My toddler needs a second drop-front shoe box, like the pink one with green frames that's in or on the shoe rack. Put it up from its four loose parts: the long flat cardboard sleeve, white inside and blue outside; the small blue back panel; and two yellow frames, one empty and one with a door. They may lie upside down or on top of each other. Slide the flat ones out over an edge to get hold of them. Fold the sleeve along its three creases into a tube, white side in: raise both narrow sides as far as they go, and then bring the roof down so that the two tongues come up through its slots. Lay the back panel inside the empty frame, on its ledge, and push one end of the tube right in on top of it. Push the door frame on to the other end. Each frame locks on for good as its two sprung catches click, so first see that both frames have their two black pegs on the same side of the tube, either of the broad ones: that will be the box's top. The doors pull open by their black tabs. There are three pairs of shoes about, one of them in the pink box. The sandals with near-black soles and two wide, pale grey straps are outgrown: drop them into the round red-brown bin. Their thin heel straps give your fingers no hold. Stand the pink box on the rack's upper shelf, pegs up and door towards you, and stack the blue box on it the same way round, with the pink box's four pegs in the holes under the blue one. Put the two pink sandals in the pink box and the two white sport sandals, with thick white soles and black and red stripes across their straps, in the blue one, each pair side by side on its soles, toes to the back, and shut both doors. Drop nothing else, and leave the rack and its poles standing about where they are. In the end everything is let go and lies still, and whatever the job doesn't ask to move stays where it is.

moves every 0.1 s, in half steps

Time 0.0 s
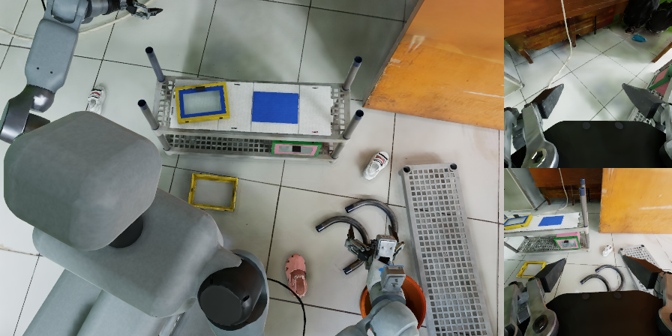C574 R583784295504556582600500495101e509746179 L425786473561558553565500424102e358754345

R486506525 L521490480500502500493
R473512551 L541478458499504503493
R456514578498498501495 L564468437499508503485
R450516590497498499495e527516517 L572462427499510503489
R445514597497496499494e535514520 L574470418499512503484e417428497
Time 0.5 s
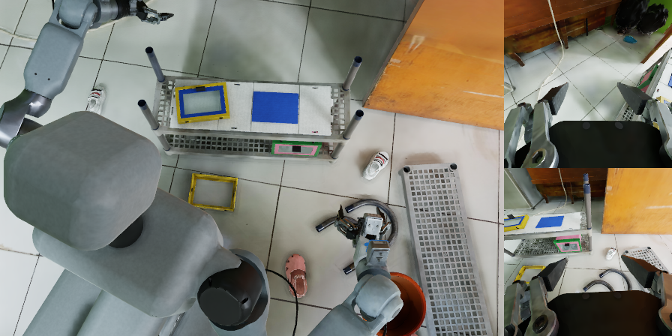C574 R576788310505559581600500494097e513750182 L437779460564559550562499422085e353752342

R442516595 L564486412500514509489
R444516595498498501495 L563506401497516511486
R444516595 L563510396496516509491e453438500
R445514597500496500495e549524542 L552516398498514508489
R446516594498496501500e556522545 L552518398498516508493
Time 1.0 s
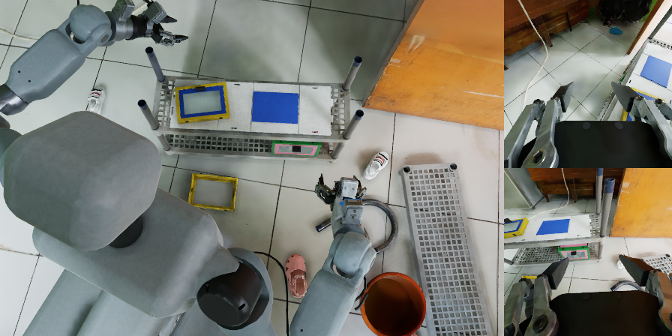C574 R564793333504560580600500495091e523757192 L451779437564564541553501415067e340737341

R445518593497498499495 L547526393495516507489e477462499
R444516595498498501500 L545524397496516509492
R444522591496496500495e615474554 L539530400496518509487
R450526588 L532536403497518506491
R448524589497498499495 L503560421495520507482e482464500
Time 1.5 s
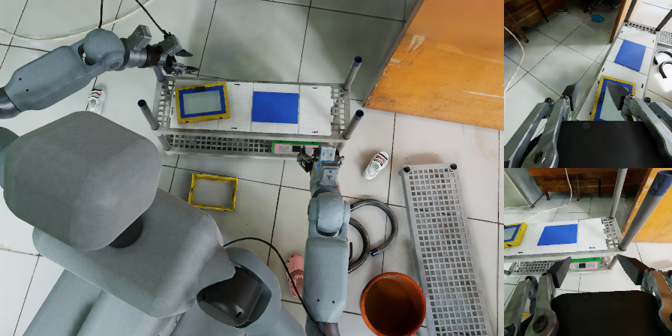C574 R551798356504562578600500495084e544756207 L460787413565570529540501408050e336731341

R446522590496498500500e573500595 L483580434495522507486e481456503
R450520590497498499495e566500603 L466580466496516509482
R453520591497498499500 L465572480495514507489
R451524592496498500495 L468552492497510504490
R451522594e521514611 L473538496497504504494
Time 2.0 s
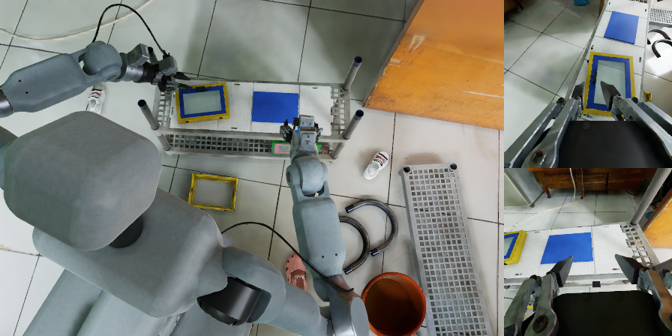C574 R539803379503564576600501495078e554759232 L454803406565573519527500404028e333725341

R454522592497498499495 L486522496
R453522591 L495510498e499486507
R455522590497500499495e494510608 Le499484507
R457526589496500500500e491504607
R469528582
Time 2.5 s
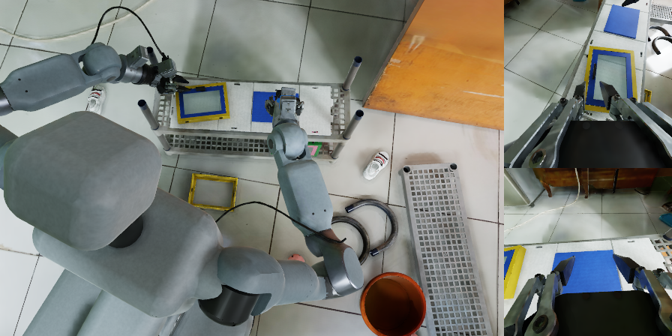C574 R527808401502566575600501496072e554762258 L453805405565574518527499404026e333724342

R478534573
R493534551
R500530534e515476544
R506522520e527466533
R510514515 Le499486507
